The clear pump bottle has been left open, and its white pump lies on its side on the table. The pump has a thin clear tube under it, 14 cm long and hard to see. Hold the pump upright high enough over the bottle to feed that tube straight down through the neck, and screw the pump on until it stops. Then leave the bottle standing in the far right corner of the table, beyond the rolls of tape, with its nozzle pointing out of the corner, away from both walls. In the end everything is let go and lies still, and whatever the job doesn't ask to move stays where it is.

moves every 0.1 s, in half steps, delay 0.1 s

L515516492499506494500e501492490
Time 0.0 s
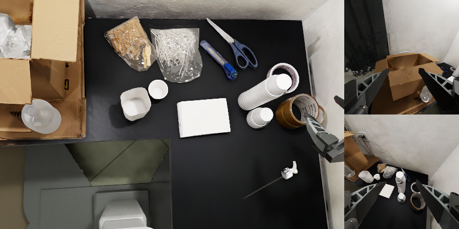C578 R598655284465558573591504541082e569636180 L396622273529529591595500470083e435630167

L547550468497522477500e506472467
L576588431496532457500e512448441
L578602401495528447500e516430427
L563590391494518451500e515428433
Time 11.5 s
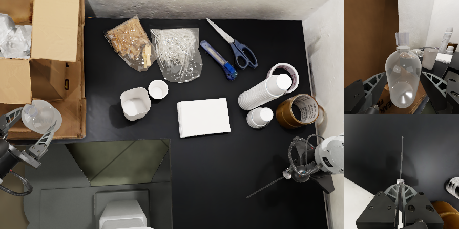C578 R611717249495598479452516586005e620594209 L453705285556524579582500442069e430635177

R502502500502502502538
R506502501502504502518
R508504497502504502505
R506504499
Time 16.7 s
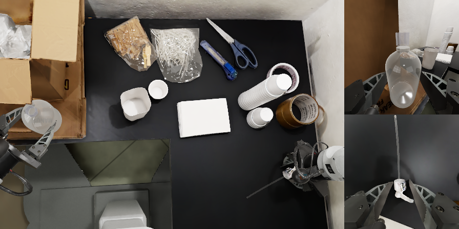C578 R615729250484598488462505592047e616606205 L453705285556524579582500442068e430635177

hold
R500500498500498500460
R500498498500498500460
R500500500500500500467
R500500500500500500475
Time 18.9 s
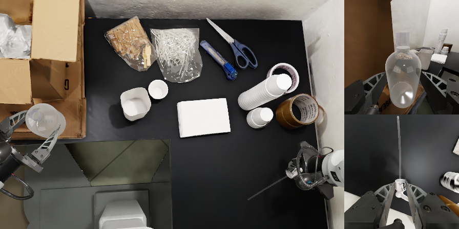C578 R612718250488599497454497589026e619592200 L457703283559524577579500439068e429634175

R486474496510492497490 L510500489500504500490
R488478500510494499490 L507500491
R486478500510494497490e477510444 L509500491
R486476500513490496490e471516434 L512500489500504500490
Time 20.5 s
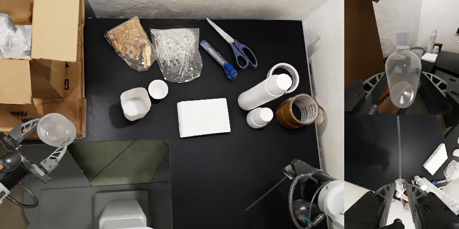C578 R601700250493595531431473567026e597593164 L464703277565524572574500433068e429632173

R481476508519490496490 L514502488500506500490
R481474506519488496490 L514502488
R486480496513492496490e455504472 L512502489500504500490
R486480498513490496490e445510471 L513500490500504498490
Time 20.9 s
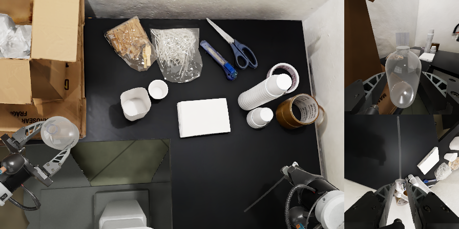C578 R598695250493591541425468557026e588593157 L466703275567524570572500430068e429632173

R483476508519490496490 L515500490500504498490
R481476504519488496490 L516502488498504500490
R484484496512490498490e460500483 L512502489
R484484496510490497490e452508481 L513502490500504500490
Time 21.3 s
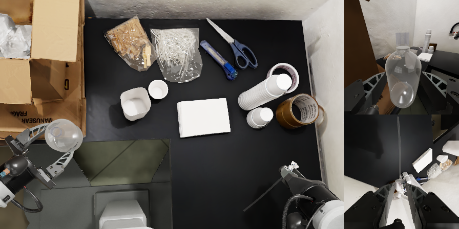C578 R594691250491586551419464547026e580592153 L468703273569524568570500429068e429632172

R485476506517490496490 L515502490500506500490
R483474504519488494490 L517502490
R486486496513492496490e461502487 L511500493
R482486496512492498490e453510488 L513500494500504498490
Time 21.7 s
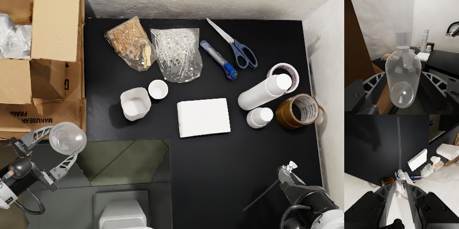C578 R591687251490580559416462537026e574591150 L470703272571524566568500427068e429632172

R483478506517490496490 L515502490
R484476502519488494490 L517502492500506500490
R486486498512490498490e463508493 L513502494
R485490494510490497490e452518494 L513500494
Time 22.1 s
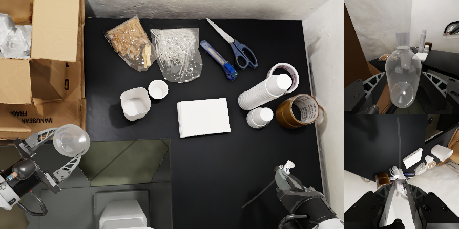C578 R588683252487573567412460526026e568591148 L473703271573524564566500425068e429632172

R487480504517490494490 L515500494500504500490
R484478500519490494490 L519500492500506498490
R489488494510492497490e464512497 L515500494
R487490494510492497490e456520500 L513502496
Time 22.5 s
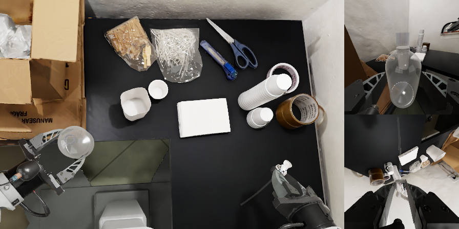C578 R584679252483565574409460514026e561592147 L475703270575524562564500423068e429632173

R487480504517490494490 L515502494498504500490
R484480500517488494490 L519502494
R488488496510492497490e465518503 L515498496500504500490
R486490496510492497490e457526506 L515500496
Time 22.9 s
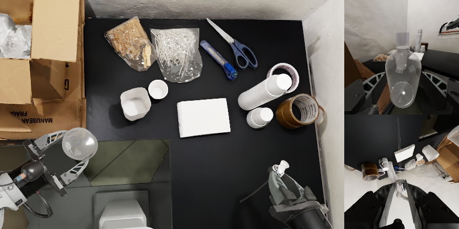C578 R581676252479558579407462503026e555594147 L478704269576524560562500422068e430632173

R487480504519490496490 L517500496500504500490
R484478502519488494490 L519500494500506498490
R490488497511492495490e473518506 L512500498
R486488496510492497490e469522508 L512502498
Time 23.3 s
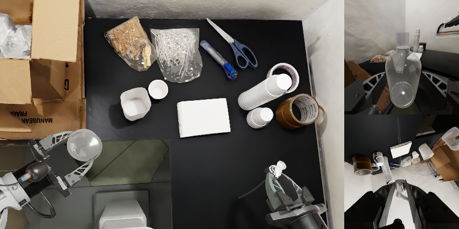C578 R577672252474550583407465491026e550597148 L481704268578524558560500420068e430633173

R488482502517490496490 L517500496500504500490
R484480502519488494490 L519500494
R488488500513492496490 L514500498500504500490
R486488498512492498490e485516506 L514500498
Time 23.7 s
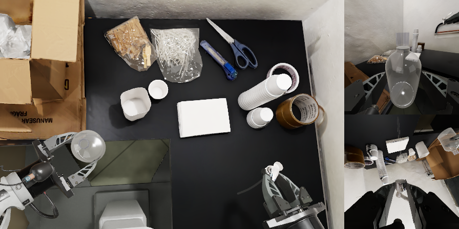C578 R574668252469541586407470481026e546600149 L483704267579524557558500419068e430633173

R482482500515488496490e483518508 L516500498500504498490
R484480502517488494490 L519500496500504498490
R488486500513492496490 L514500498
R488486500512492498490 L515500496500504500490
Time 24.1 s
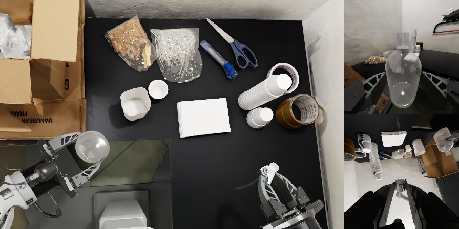C578 R570664252462532587408475469026e544602150 L486704267580524555556500417068e431634174

R482482500517490496490 L517500496
R480480501519488496490 L519500496500506500490
R484484500512490498490 L516500498
R486484500512490498490 L514500498
